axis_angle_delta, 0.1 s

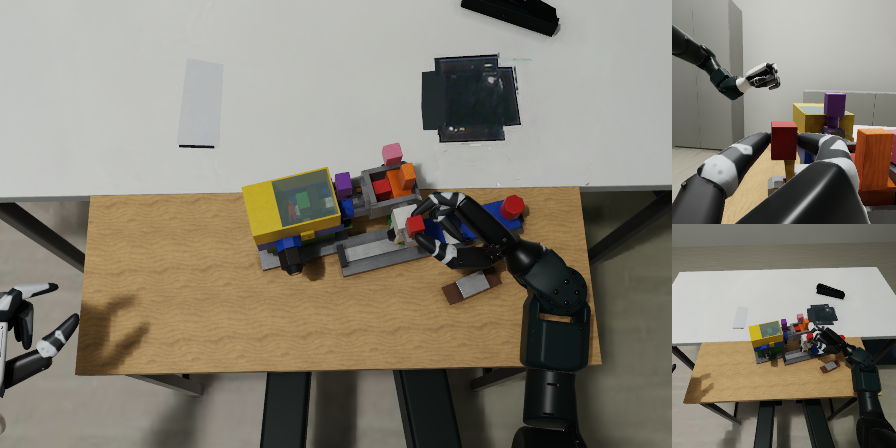R 440 -58 165, -17 95 27, 98 17 2, 18, tips 7 75 187, 23 117 185, 7 87 132, -14 98 127, -34 112 121. L 323 350 228, 56 -83 -1, 70 47 54, 34, tips 10 99 184, 0 139 196, 15 94 146, 37 102 140, 57 114 131. Camera 180 39 1017, 29 0 -96, 1 -100 0

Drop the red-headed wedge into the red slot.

right position: 0.0 0.1 -0.8; rotation: -0.19 0.98 0.09 0.5; gripper: 0.0; thumb: 0.0 0.0 0.0; ring: 0.0 0.0 0.0
left position: 0.0 0.0 0.0; rotation: -0.62 0.66 -0.42 0.1; gripper: 3.8; thumb: 0.0 0.1 0.0; index: 0.0 -0.1 0.0
